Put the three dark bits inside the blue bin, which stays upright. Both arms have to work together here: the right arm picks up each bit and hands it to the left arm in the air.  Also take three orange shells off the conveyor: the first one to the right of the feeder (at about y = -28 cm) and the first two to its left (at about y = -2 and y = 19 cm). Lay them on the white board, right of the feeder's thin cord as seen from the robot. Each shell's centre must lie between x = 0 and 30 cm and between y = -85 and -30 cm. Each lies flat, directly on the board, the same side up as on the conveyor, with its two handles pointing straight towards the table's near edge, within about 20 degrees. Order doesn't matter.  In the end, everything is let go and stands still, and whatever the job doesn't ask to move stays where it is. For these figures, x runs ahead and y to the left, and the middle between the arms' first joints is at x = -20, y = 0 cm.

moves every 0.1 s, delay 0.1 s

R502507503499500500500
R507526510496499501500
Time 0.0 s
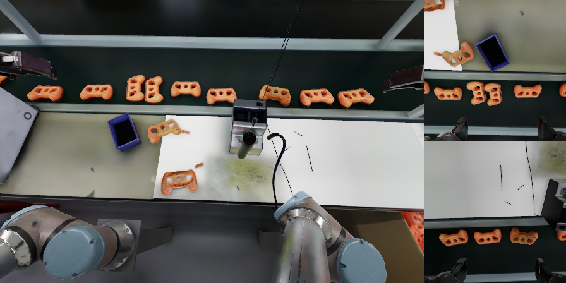C567 R602588319500589546400497506087 L396583328500588548400500502088

R513556519492499502500
R516591528486498503500
R513626532481497503500
R508607526484497502500
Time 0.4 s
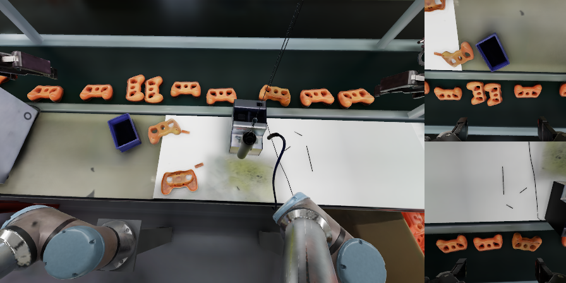C567 R605599323498591541400495506087 L396583328500588548400500502088

R499628522481497501500
R488643513479496500500
R487617508483497499500
R478629498482496498500
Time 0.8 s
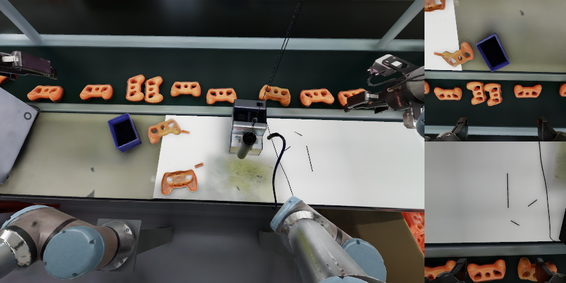C567 R606634329496597524400495504087 L396583328500588548400500502088

R471631487481495497500
R475603486485496497500
R471601478485496497500
R472588474486496496500
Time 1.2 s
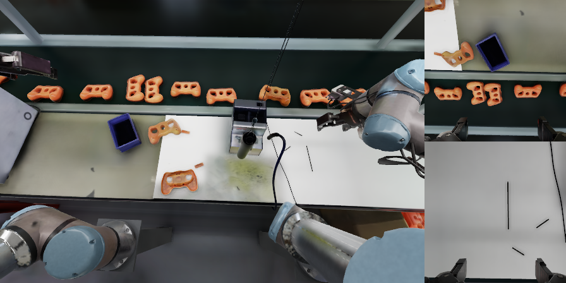C567 R601659327497599511400497501087 L396583328500588548400500502088

R476571476489496497500
R483550481492497497500
R489530488495498498500
R494516493
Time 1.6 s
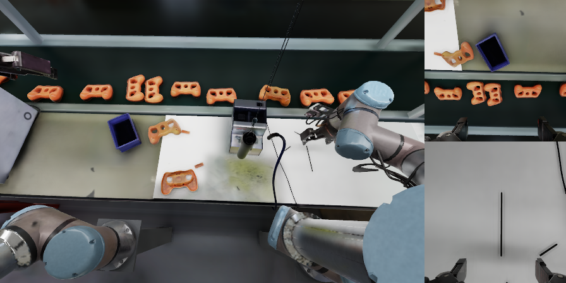C567 R595678322500600501400500498087 L396583328500588548400500502088

R497508497
R499504498
hold
hold
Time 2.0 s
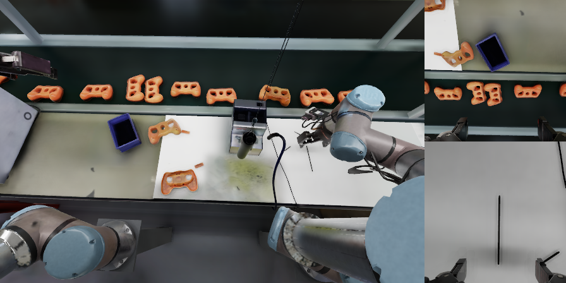C567 R594680321500600500400500498087 L396583328500588548400500502088

hold
hold
hold
R500501499500500500460 L500500500500500500460
R501503497500500500460 L500500500500500500460
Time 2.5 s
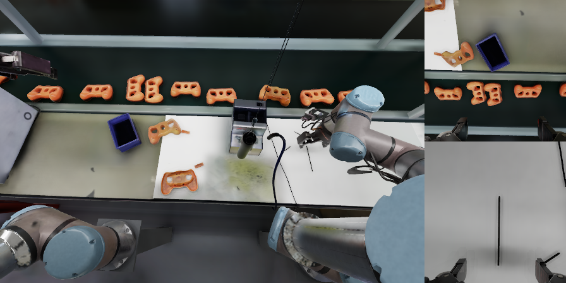C567 R594680321500600500400500498087 L396583328500588548400500502088

R502506495500500500460 L500500500500500500460
R502508493
R503509493500499500460 L500500500500500500460
R502510493500499500460 L500500500500500500466
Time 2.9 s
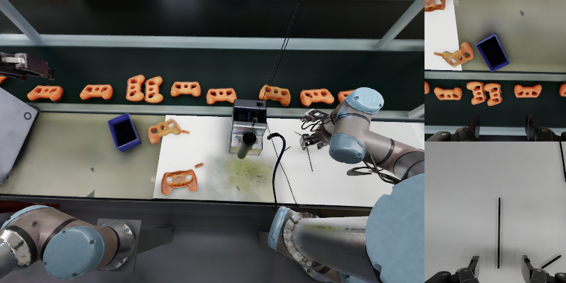C567 R594681320500600500400500497052 L396583328500588548400500502054

R502511495500499500469 L500500500500500500478
R502511496500500500469 L500500500500500500479
R501512497500500500481 L500500500500500500490
R501512498
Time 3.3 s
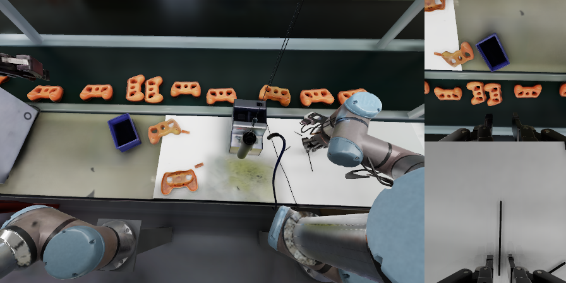C567 R594684318500600500400500497017 L396583328500588548400500502026

R501509499
R501508500
R501507500
R501506500
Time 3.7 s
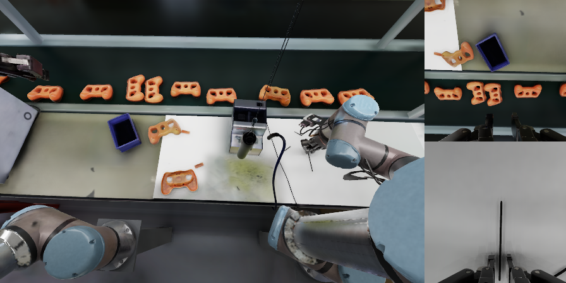C567 R594686318500600500400500497016 L396583328500588548400500502026

R501505500
R501504500500500500495
R501502500500500500495
R501501500500501500490
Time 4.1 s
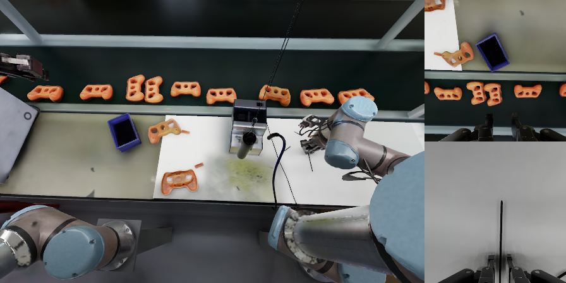C567 R594687318500600500400500497016 L396583328500588548400500502026

R501501500500501500490
R501500500500501500492
R500500500500501500493
R500500500500501500493
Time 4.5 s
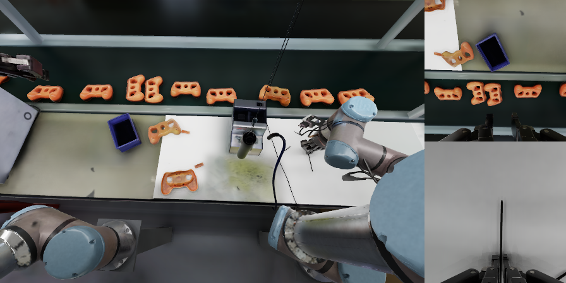C567 R595688318500600500400500497006 L396583328500588548400500502026

R500500500500501500494
hold
hold
R500498500
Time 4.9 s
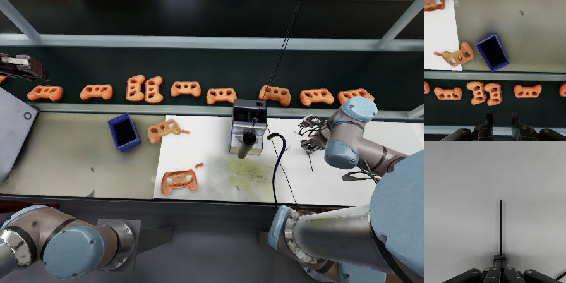C567 R595688318500600500400500498002 L396583328500588548400500502026

R500496500
R500495500
R500493500
R500493501
R500493501
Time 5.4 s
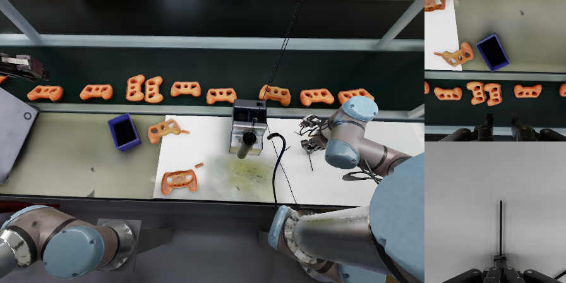C567 R595687318500600499400500498002 L396583328500588548400500502026

R500494501
R500494501
R500495501
R500495501
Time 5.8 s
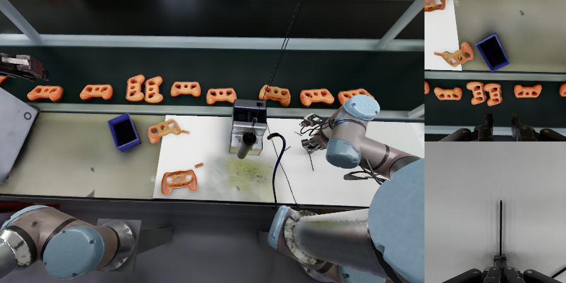C567 R595685318500600499400500498002 L396583328500588548400500502026

R500495501
R500495501
R500495501
R500495500
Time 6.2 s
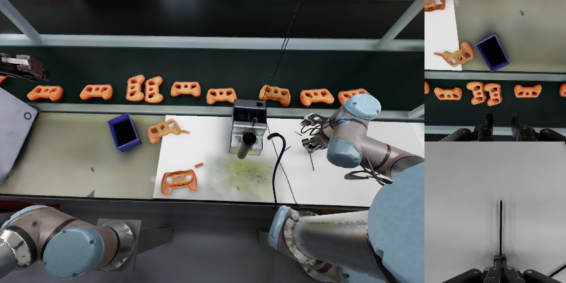C567 R595684318500600499400500499002 L396583328500588548400500502026

R500495500
R500495500
R500495501
R500496501
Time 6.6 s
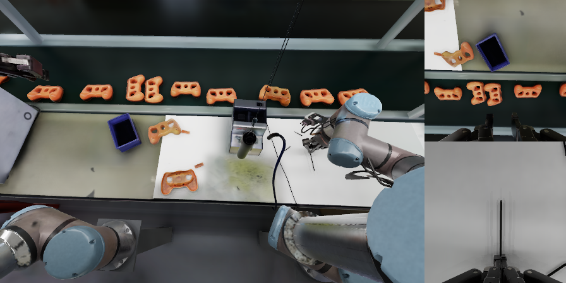C567 R594684318500600499400500499002 L396583328500588548400500502026

R500496501
R500497501
R500498501
hold
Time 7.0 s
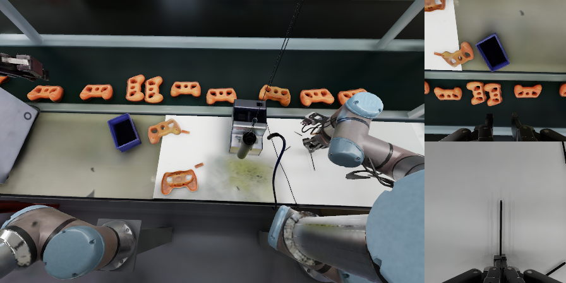C567 R595683318500600499400500499002 L396583328500588548400500502026

hold
R498497504502502502498
R494490513505507505498
R486479526509516510498
R479465540513525517498
R472449554516534524498
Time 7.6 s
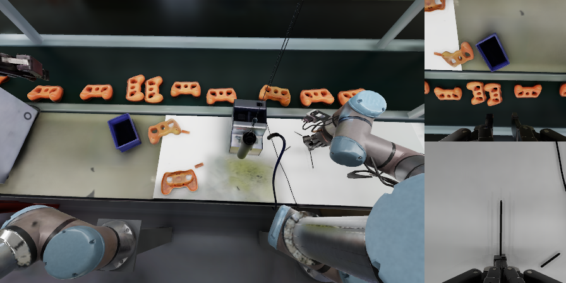C567 R593680321497600503400497504002 L396583328500588548400500502026

R467432564518540530498
R465416569519544535498
R465403569518544539498
R467396564516541540498
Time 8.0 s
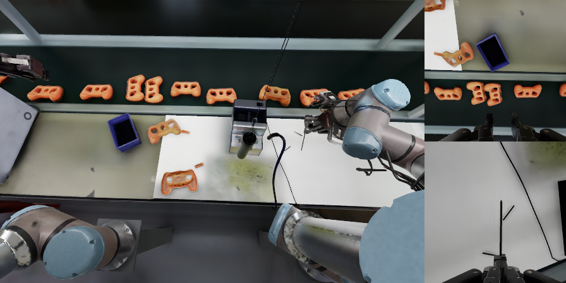C567 R585663337476594525412468536002 L396583328500588548400500502026

R470397555513536539498
R476407544510529535498
R482427531507521527498
R489451520505514518498
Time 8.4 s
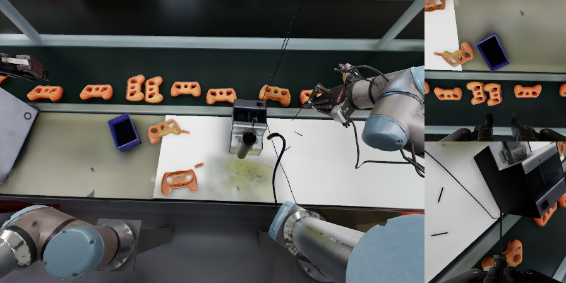C567 R578640350459580544440440552002 L396583328500588548400500502026

R494471511503508511498
R497485506502504506498
R499493503501502503498
R499497501
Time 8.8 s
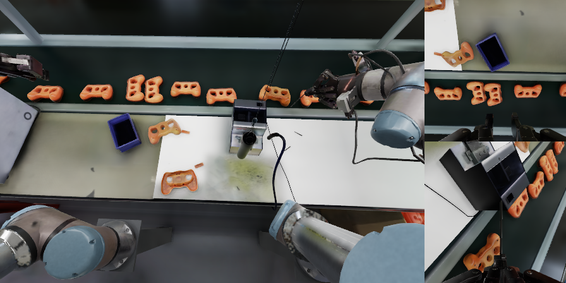C567 R576633353455575549449434554002 L396583328500588548400500502026

hold
hold
hold
L504500502499501500500
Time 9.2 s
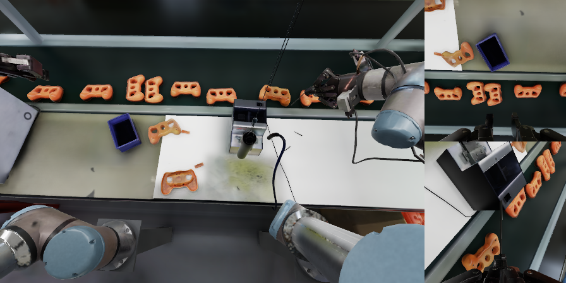C567 R576632353454574549450433555002 L396583328500588548400500502026

L514499508498503499500
L531497518496507497500
L553496530493511494500
L576496541490516492500
L599497551487520490500
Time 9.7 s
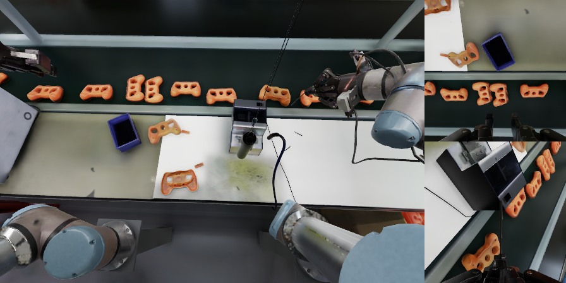C567 R576633353454574549450433554002 L404583333506589544400503508026

L622500557484524488500
L600501546487520491500
L616506547485522489500
L633512547484524488500
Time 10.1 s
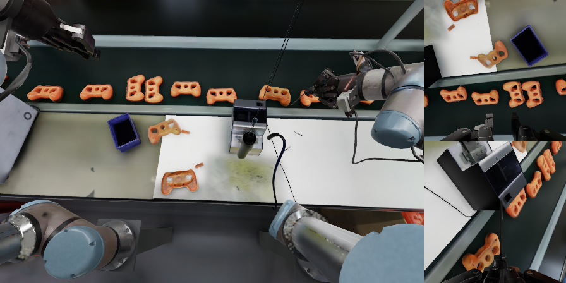C567 R576633353455574549450433554002 L427583344519592533403512523026

L609512537487519490500
L630519538484522489500
L597516526488516492500
L621524527485519490500
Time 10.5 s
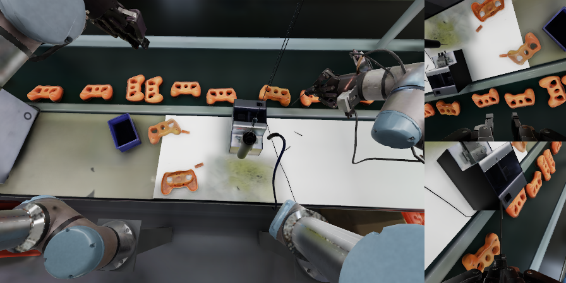C567 R576633353455574549450433555002 L459586355533593515411526538026

L643533524482522488500
L619529519485518490500
L638539515482521488500
L602530508487515491500
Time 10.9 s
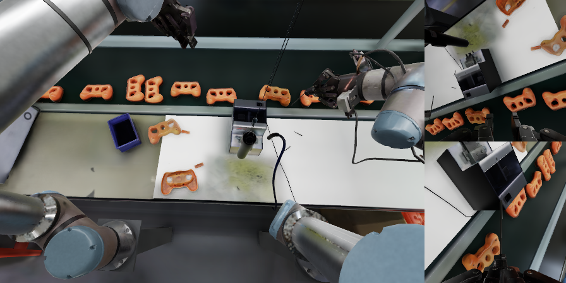C567 R576633353455574549450433555002 L489593360542591497421539548026

L620540504484518490500
L634551498482519489500
L610543496485515491500
L620552490484516490500
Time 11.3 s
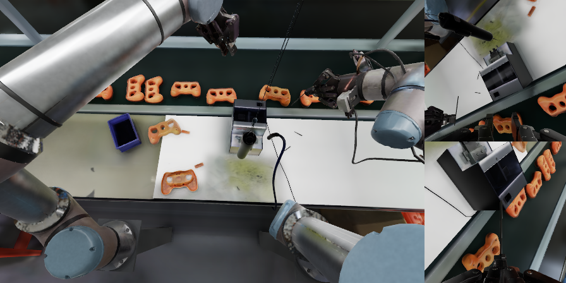C567 R576633353455574549450433555002 L514601361547586481431550552026

L621557483483516490500
L595547485486513492500
L597551480486513492500
L591552477486513492500
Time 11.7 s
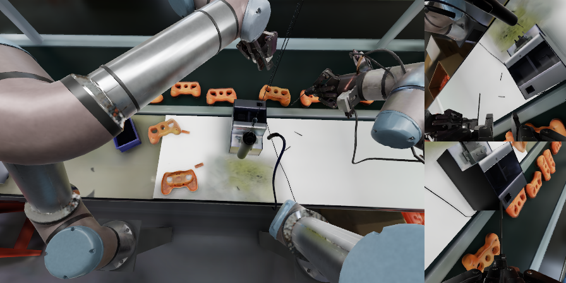C567 R576633353455574549450433555002 L541613359550578463442562553026

L587552475486512492500
L576548475488510493500
L558538480490508495500
L538525486494505497500
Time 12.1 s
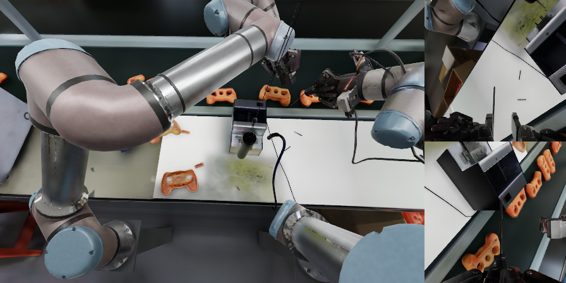C567 R576633353455574549450433555002 L561625353551570450451571551026

L523515491496503498500
L512508495
L506504497
L503502498
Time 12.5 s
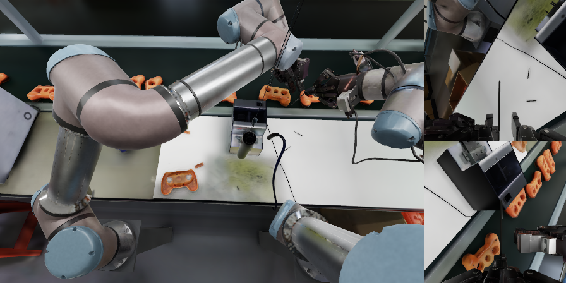C567 R576633353455574549450433555002 L568629351550567446454574549026

L502502499
hold
hold
hold
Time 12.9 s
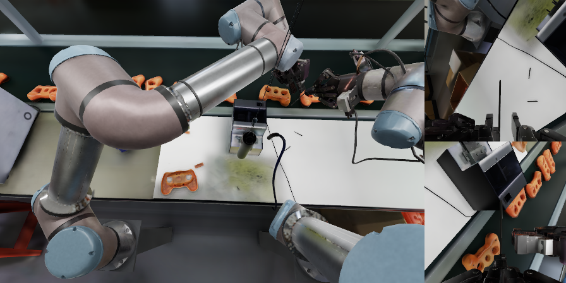C567 R576633353455574549450433555002 L569630350550567445454574549026

L503501498
L506503496
L508505494
L509506493
L507507493
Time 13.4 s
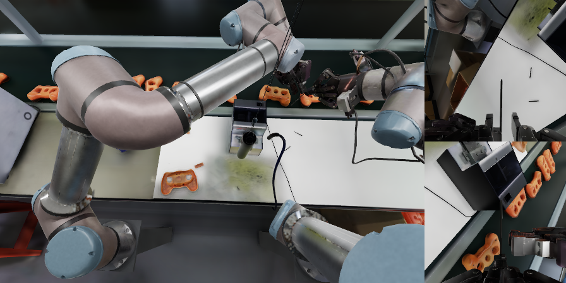C567 R576633353455574549450433555002 L570630349550567445455574549026

L507507493
L506508494
L505508494
L504506495
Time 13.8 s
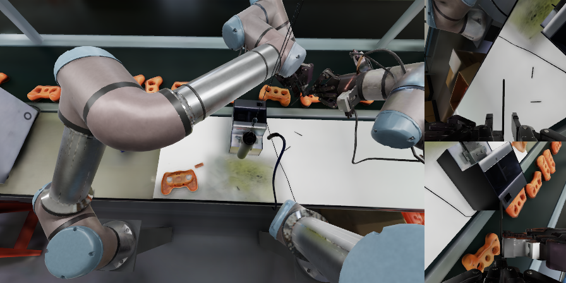C567 R576633353455574549450433555002 L572632348550567445455574549026

L502505497
L501503498
L501502499500500500474
L500502499500500500474
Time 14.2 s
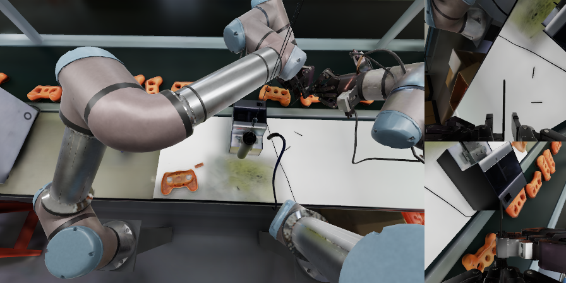C567 R576633353455574549450433555002 L573633347550567445455575549026

L500502499500500500474
hold
L500501499500500500487
hold
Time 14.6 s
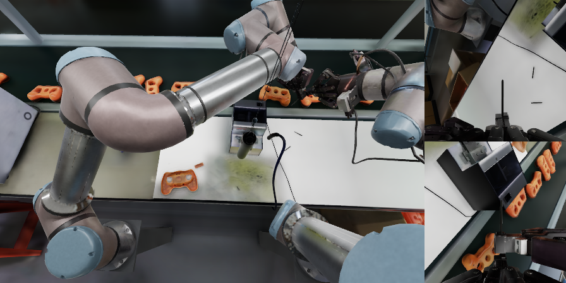C567 R576633353455574549450433555002 L573634347550567445455575549003

R500500500500500500514
R500499500500500500514
R500499500500500500514
R501499500500500500515
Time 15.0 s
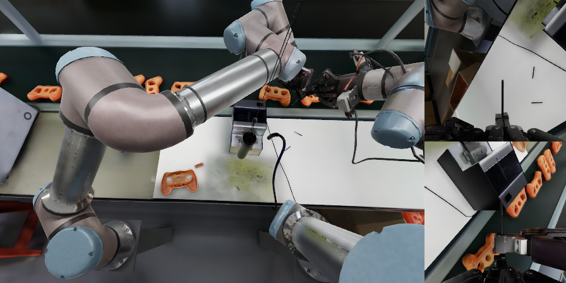C567 R576633353455574549450433555013 L573634346550567445455575549003

R502498499
R502497498
R503496497
R504495497
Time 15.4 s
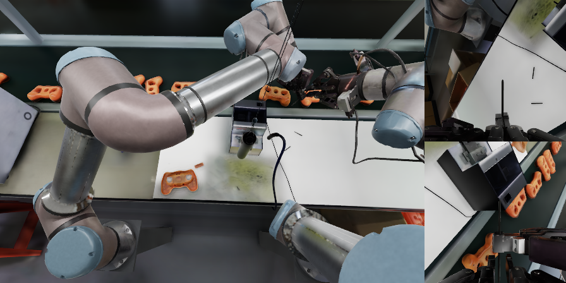C567 R576632353455574549450433555016 L573634346550567445455575549003

R504495497
R503496497
R503497498
R504494496 L498496503
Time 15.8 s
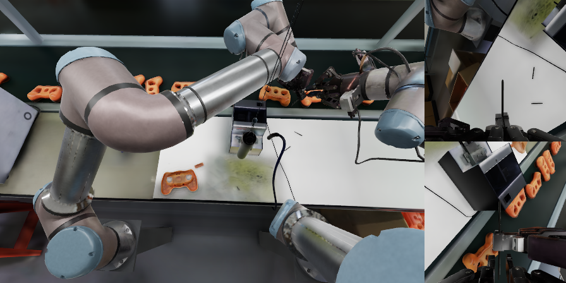C567 R577631352455574549450433555016 L573634346550567445455574549003

R506492494 L496494505
R506492495 L496495505
R505494496 L496496504
R503497498 L498498503
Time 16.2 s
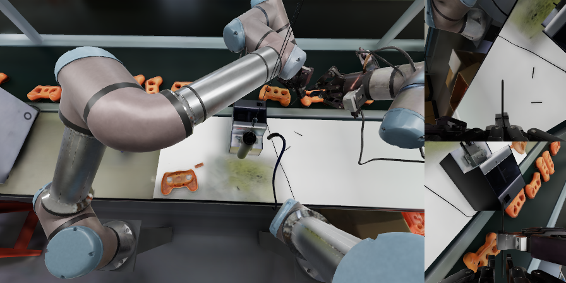C567 R578630351455574549450433555016 L573633347550567445455574549003

R502499499 L499499502
hold
hold
hold
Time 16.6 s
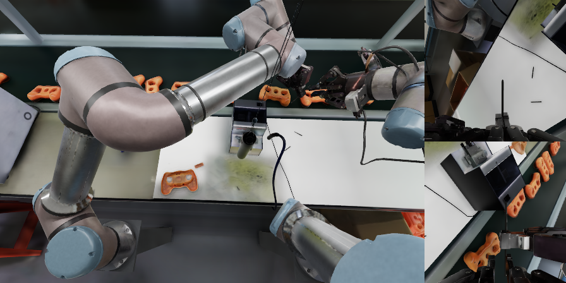C567 R578629350455574549450433555016 L572632348551567445455574549003

hold
L500502500
L500502500
L500502500
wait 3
L496501502500499501497
L484504508501497503497
L466508518502493506497
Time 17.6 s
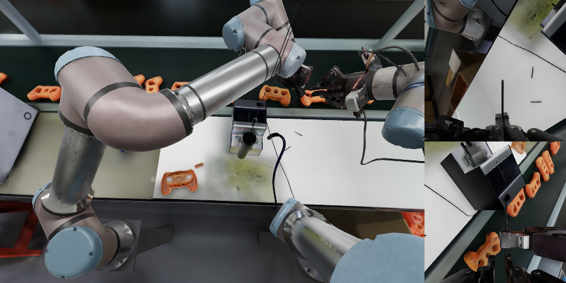C567 R579629351455574549450433555016 L572633348550567445454574549003

L443512529503488510497
L418515539504483514497
L392522545505478517497
L367527548506474521497
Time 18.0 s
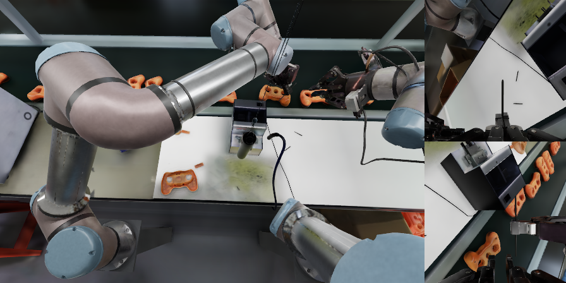C567 R579629351455574549450433555016 L560636354550572451445570546003

L391521537505479517497
L374525533505476519497
L357528527505473520497
L383522520504477516497
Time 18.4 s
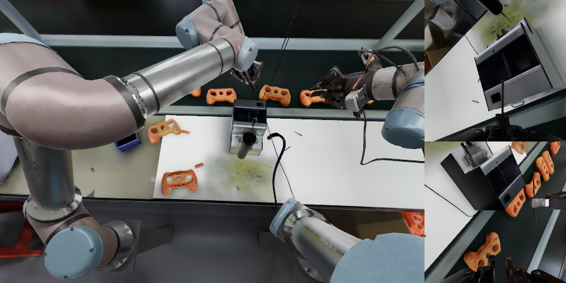C567 R579629351455574549450433555016 L531643364546581463427558536003

L362527514505473519497
L397519508504480514497
L373525501504476517497
L352529492504471520497
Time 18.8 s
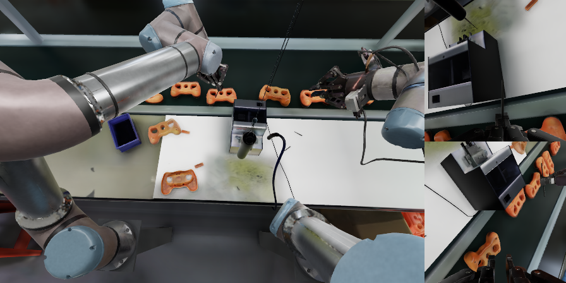C567 R579629350455574549450433555016 L498650369539589476412543520003

L377524491503476517497
L359528480504472519497
L397520482503480514497
L380524472504476516497
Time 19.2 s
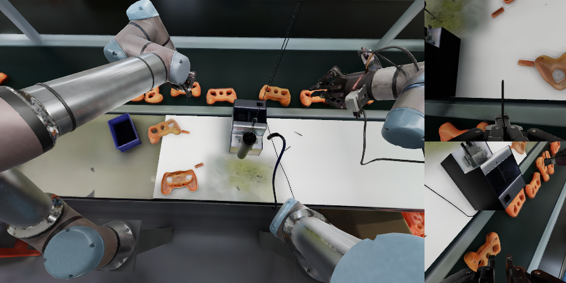C567 R578629350455574549450433555016 L465656366529595486404529500003

L368528461504473518497
L392522466503478515497
L384525456503476516497
L385525449503475516497
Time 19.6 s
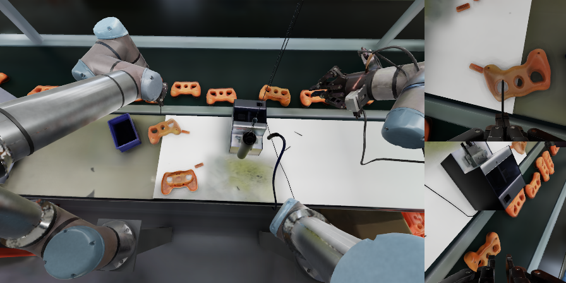C567 R578629350455574549450433555016 L440662360519598493403518484003

L385526443503475516497
L412520454503480513497
L422518455503482511497
L437514461502485510497
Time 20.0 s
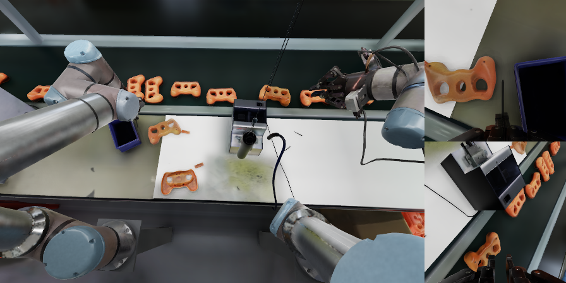C567 R578629350455574549450433555016 L415668348508600497406506466003

L450511469502488507497
L466507478501492505497
L479504487501495503497
L489501493501497502497
